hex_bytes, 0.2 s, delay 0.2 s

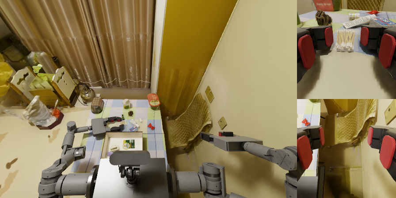R 441 791 394, -2 81 58, 100 1 2, 106. L -242 1200 720, 90 26 36, 36 4 -93, 57. Camera 1695, 2 75 66, 100 -3 0

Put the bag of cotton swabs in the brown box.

8008008008008008000008057F980280180380DC06
